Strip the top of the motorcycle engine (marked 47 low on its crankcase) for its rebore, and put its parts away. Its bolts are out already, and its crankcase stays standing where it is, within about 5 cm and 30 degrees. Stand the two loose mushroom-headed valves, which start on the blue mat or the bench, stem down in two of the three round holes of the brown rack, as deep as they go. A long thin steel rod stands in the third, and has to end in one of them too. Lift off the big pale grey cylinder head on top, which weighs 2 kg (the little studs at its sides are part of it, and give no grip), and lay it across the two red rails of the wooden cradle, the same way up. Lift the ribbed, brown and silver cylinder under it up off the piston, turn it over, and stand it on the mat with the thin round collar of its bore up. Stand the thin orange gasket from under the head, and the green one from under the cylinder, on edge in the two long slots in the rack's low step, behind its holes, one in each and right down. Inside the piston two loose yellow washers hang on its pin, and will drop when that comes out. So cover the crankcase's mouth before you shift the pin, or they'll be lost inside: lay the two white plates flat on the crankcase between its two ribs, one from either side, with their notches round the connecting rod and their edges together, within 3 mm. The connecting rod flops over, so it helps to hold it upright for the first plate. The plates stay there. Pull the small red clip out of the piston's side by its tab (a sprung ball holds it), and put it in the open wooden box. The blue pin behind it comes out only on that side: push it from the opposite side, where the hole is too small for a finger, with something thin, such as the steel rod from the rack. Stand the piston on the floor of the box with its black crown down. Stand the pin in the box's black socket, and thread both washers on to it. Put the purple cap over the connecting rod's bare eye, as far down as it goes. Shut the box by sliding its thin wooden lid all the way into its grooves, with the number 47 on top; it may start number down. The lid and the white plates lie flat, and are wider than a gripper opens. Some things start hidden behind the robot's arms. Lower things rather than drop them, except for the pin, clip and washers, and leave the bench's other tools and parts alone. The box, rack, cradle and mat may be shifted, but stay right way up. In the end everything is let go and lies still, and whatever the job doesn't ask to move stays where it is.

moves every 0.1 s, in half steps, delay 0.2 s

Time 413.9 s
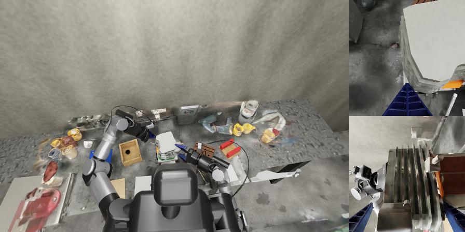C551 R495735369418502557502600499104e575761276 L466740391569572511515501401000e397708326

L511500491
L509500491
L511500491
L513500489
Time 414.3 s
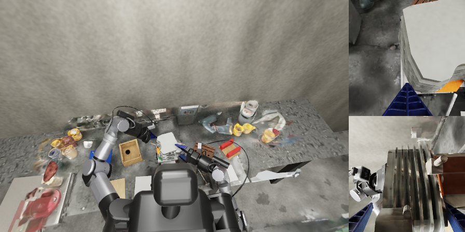C551 R495735369418502557502600499104e575761276 L467739390569572511515501401000e396709326

L513500489
L513500491
L509500493
L506500494
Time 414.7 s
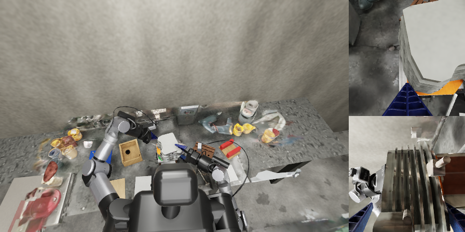C551 R495735369418502557502600499104e575761276 L469739389569572511516501401000e396709326

L506500494
L506500494
L506500494
L506500494
L506500494
L506500494
R498504498500500500488 L484484505500502498514
R498508498502500502488 L465472515500502498508
R498506500502500502492 L456466523
R498502500500500502460 L463472513500498500521
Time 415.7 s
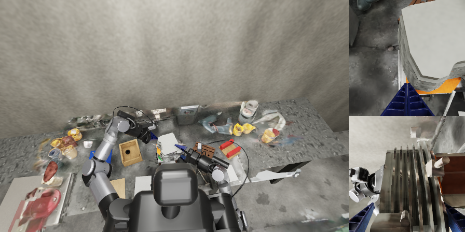C551 R495736369418502557502600499100e575761276 L468739389569571510514500401003e396709326

R498502500500500500460 L468476503500498500523
R500494500502500502464 L474480502500498500513
R500496500502500502464 L478484502
R500496500500500502464 L484486501
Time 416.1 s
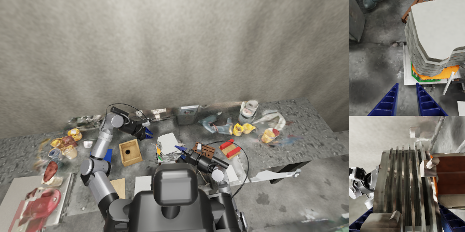C551 R495737369418502557502600499083e574762275 L460733391569572510515500401029e396705326

R500494500 L486488501
R500496500 L488490501
R498496498 L488490501
R498496498 L490490501
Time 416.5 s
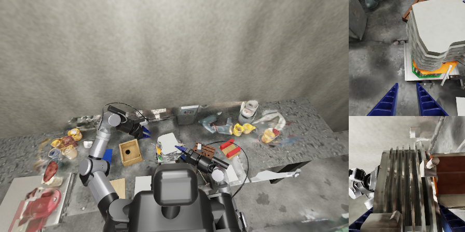C551 R495737369418502557501600499083e574762274 L457731391569572510515500401029e395703326

L490490501
L492492501
R500498500 L496494502
R500500500
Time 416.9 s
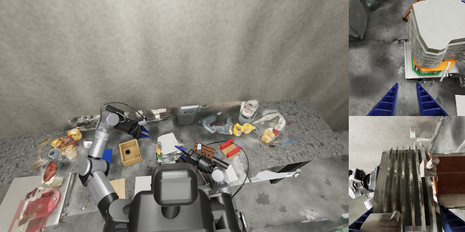C551 R495737369418502557502600499083e574762274 L455730391569572510515500401029e395702326

hold
hold
hold
hold
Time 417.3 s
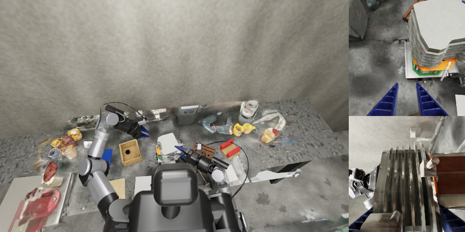C551 R495738369418501557501600500083e574762275 L455730391569571510515500401029e395702326

hold
R500480500
R500460500
R498442500
R500432502506500500490
R500456502506500500490
R502480502
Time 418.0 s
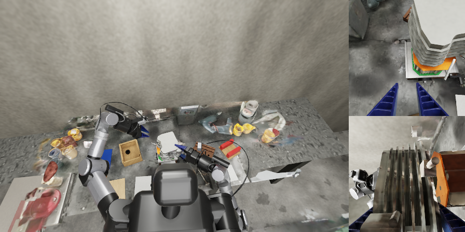C551 R495733369418503557501600497083e576761277 L455730391569571511515500401029e395702326

R502492502
R502490502
R502490502
R502490502
R502492502
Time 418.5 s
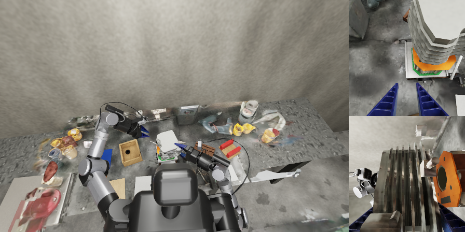C551 R495729369417502556502600498083e576761280 L455730391569571511515500401029e395702326

R502494504
R502494502
R502496502
hold
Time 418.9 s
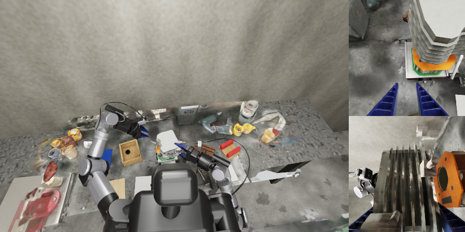C551 R495728369418502557501600499083e577761280 L455730391569571511515500401029e395702325

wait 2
R530496500502504504490 L474508494496492504500
R560494501502508506490 L447516490491484507500
R578496504499512508490 L435522487491480509500
R550502502498508504490 L463516491494488506500
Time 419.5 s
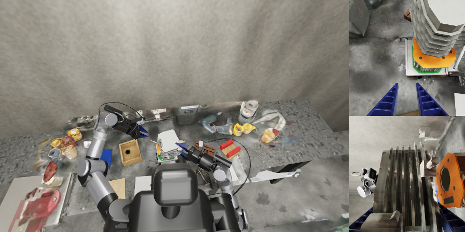C551 R498726369418499558499600501083e577760278 L451730391568573512519498402029e393702324

R548506502496508504490 L462514493494488506500
R560506501498508506490 L449518490491482507500
R576508504498510506490 L435524487491478509500
R548510504496506504490 L461516491496488506500
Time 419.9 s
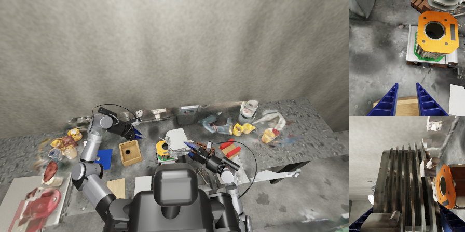C551 R510725369422495563495600502083e579759271 L441733389563576515530494405029e388701320

R546512504496506502490 L460516493496488506500
R556510500496508502490 L447518490493482507500e474484470
R576514506496512504490 L435522489493478507500e471482464
R548512502496508502490 L461518491496486506500
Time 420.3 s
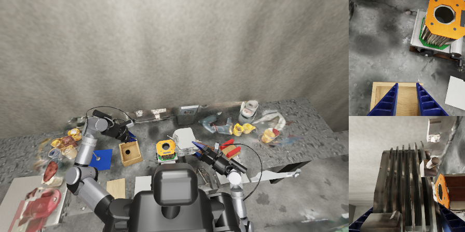C551 R522725370427494568493600502083e580758267 L431736387557580519542492409029e384700314

R544512502494506502490 L463518491494486506500
R556514502496508502490 L449520488494482506500
R576516506496512502490e497500488 L435524487493478507500
R548514502496506502490 L461516491496486506500
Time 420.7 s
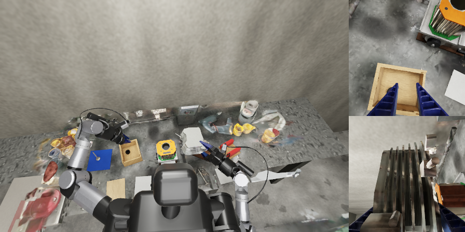C551 R531726372431494572492600501083e580757264 L422738386552582522551491415029e380698309

R544512502496506500490 L460516493496486504500
R554516502496508500490 L447518490496482506500
R574520506496512500490 L435522487493478507500
R546516502496506502490 L460514493498486504500
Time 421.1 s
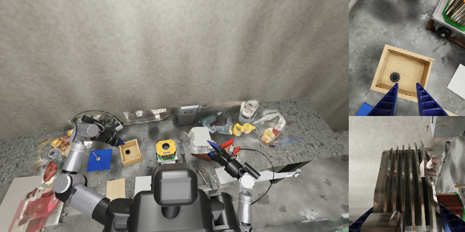C551 R545729374438495578492600501083e580757262 L410742383545585526563490423029e377696304

R540514499496504502490 L460516493498484504500
R552518502496506500490 L449518490496480504500
R574524508496512498490 L437522487496478506500
R548518502496508500490 L459514491498486504500
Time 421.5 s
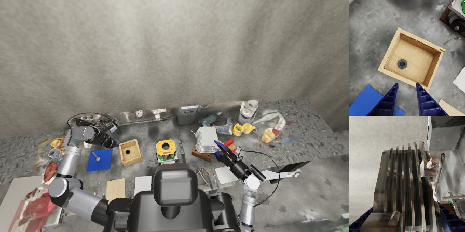C551 R556731375443496582493600500083e581756261 L400745381538588529573491432029e374695299

R540516499498506500490 L459514491498486504500
R550520500498506500490 L447518490498480504500
R570526506496510500490 L435522487498476506500
R544514502 L461514491498484504500
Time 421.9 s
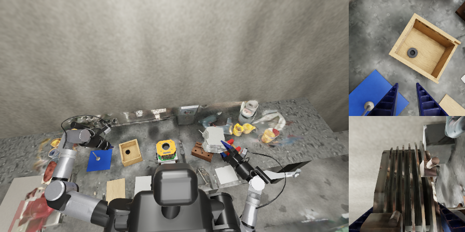C551 R566734377449498586495600500083e582756261 L391747380533589532580492440029e373693295

R538512501500504500490 L461514491498484502500
R548520502500506498490e501504514 L445518490498480504500
R566528505498510498490 L433522485498476506500
R542518501 L459516491500484504500
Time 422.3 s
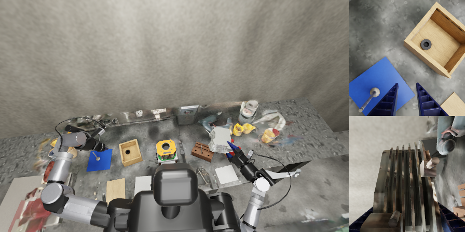C551 R578740378456499590496600499083e583755262 L379750378525590535588493454029e372691291

R536518501500502500490 L459518489498484502500
R546524502500504498490 L447520488500480502500e497504486
R560528501500508498490 L439522485500478504500
R540516499 L459514489500486502500
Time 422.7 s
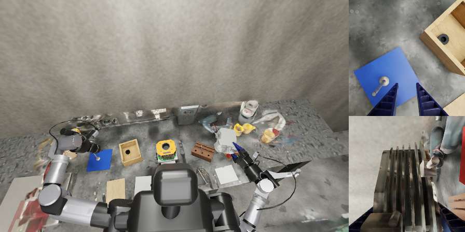C551 R589745380462501592498600498083e583756264 L369753376518591538594496466029e371689288

R524512498500500500490 L465512491500488502500
R520508498 L466512493500488502500
R524510498502500500490 L468512493500488502500
R520506498 L473510492500490502500
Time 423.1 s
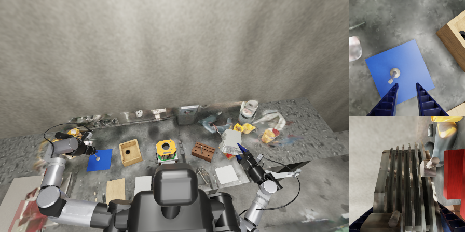C551 R598751381466502594500600498083e584756266 L360755374512591540597497476029e370689285

R512500497502500500490 L479510492500492502500
R510498497 L482510495498492500500
R508498495 L486510495498494500500
R506498494 L490508495
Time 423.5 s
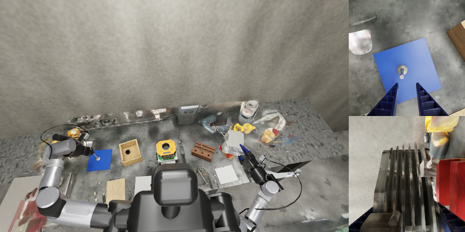C551 R602754381469502595500600498083e585755268 L355756373509591541598499482029e370688284

R504494496 L490508495500496500500
R502492496504498500490 L488506495
R502492496 L488506495500496502500
R502492496 L490506497
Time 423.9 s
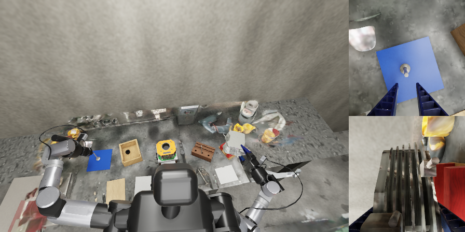C551 R605756381470503595501600497083e585755269 L353757373508591542599498485029e370688284

R500490496 L496506498
R496486496 L498506498
R494486496 L500506498
R494486496 L500506498
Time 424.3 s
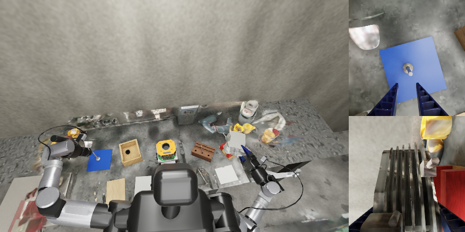C551 R606757381471503596501600498083e585755269 L352757373506591542599499487029e370688284

R494486496 L500506498
R498490498 L500504498
R500494498
hold
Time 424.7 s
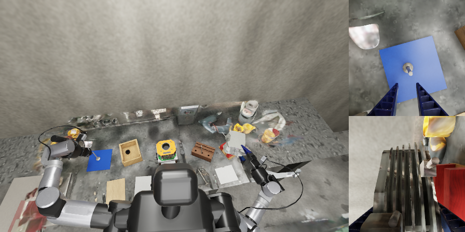C551 R605756381469502595501600499083e585755269 L351758372506591542599499487029e370688284

hold
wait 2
R500506498
R500512498
R500514500
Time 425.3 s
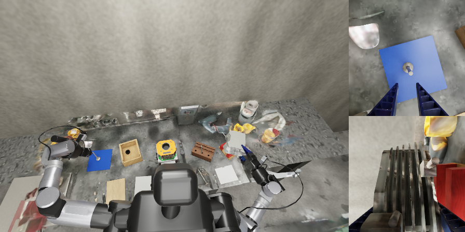C551 R605755381469501595501600499083e586755269 L351758372506591542599499487029e370688284

R498514500
R498514500
R496514500
R496512502
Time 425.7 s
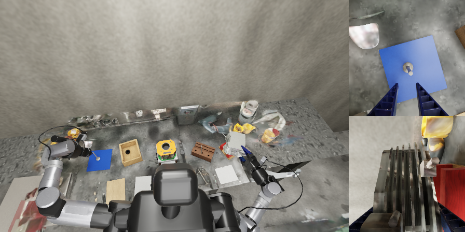C551 R605758380469501595501600499083e585755270 L351758372506591542599499487029e370688284

R496514502
R496516502
R494516500
R494514500
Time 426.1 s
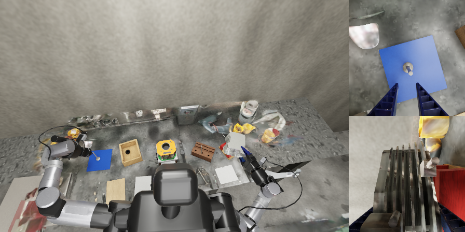C551 R606760380469501595501600499083e585756270 L351758372506591542599499487029e370688284

R494514500
R494514502
R494518502
R494518500
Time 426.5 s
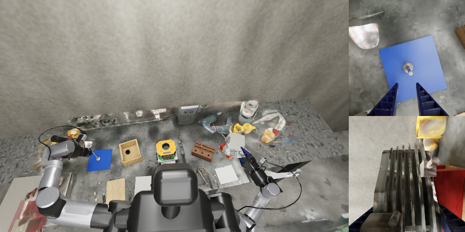C551 R606762380469500595501600500083e584756271 L351758372506591542599499487029e370688284

R500500500500500500490
hold
hold
hold
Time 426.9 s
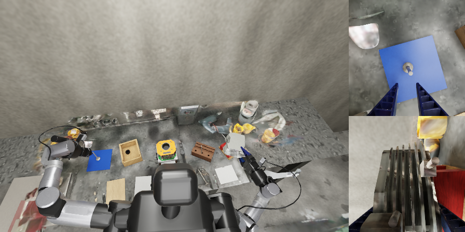C551 R606762381469499595501600501083e584756272 L351758372506591542599499487029e370688284

hold
R498502500500500500519 L504506502
R498502500500500500519 L508514503500498500500
R506504472500500500514 L509524507
R515516441 L509528507
R518518447 L507518507
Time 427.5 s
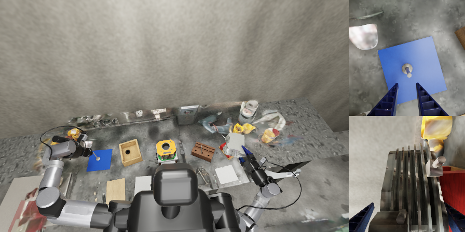C551 R606760381469497595500600503101e584756272 L352759373506591542599499488029e370688284

R520506455494502498492 L505526514500498500493
R518498453494500500492 L502538522500498500493
R520492453496502500494 L504538520500500498495
R515490467498502500483 L501516510500500500477
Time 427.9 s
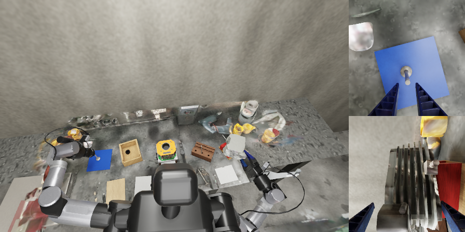C551 R608759372468498595500600503100e584755267 L353764374505591541599500488027e370692285

R510488477498502500483 L500504504500500500477
R509490483498502500490 L500500502500498500491
R509494485 L502500500500498500494
R509498487 L502500500500500500494
